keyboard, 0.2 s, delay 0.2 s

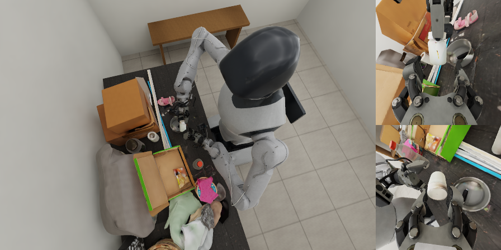R -36 992 328, 0 58 -82, -77 53 37, 47. L -12 1016 269, -81 17 57, 52 67 53, 74. Camera 1170, 0 96 29, 100 0 0

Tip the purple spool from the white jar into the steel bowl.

R> x44 L> a7 f2 w6 x40
